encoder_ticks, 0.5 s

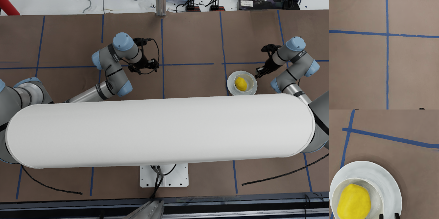R joints 66 -92 94 -61 144 25, 456 -566 89, -7 27 -96, 23 -93 -27, 20. L joints -40 -130 -108 -88 -124 -68, 440 63 232, -1 -28 -96, -2 -96 28, 88. Camera -150 -18 1437, 30 0 -95, -4 -100 -1
2798,1003,3117,1351,3691,2334,20,1589,566,819,1044,636,1269,88

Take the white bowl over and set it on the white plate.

2814,999,3132,1320,3698,2310,87,1589,566,819,1044,636,1269,88
